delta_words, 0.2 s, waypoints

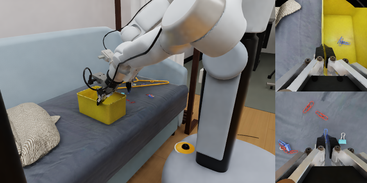R -46 444 1036, -2 100 -8, -95 0 32, 6. L -168 396 778, -47 81 35, 60 0 80, 3. Camera 484, 0 40 92, 100 0 0

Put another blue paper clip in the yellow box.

R left 2 up 4 away 1 tipaway 0 close 6 L right 0 tipaway 0 close 3
